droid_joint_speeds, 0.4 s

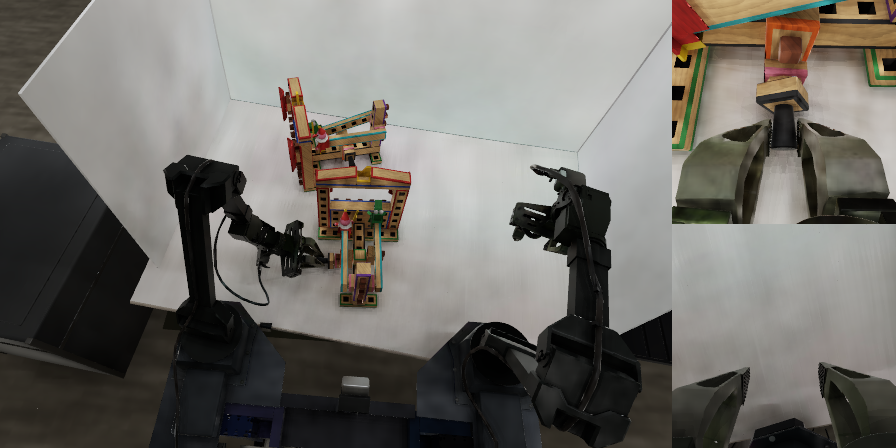R joints -21 -33 42 2 68 -2, 219 -358 254, 19 -6 -98, -33 -94 -1, 55. L joints -10 25 54 -91 44 -18, 243 97 35, 3 -70 -71, -100 -6 1, 18. Camera -197 31 996, 50 3 -87, 7 -100 1

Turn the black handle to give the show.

[0.00, 0.02, -0.01, -0.01, 0.00, 0.01, 0.18, 0.00, -0.01, 0.01, 0.01, 0.01, 0.00, 1.00]
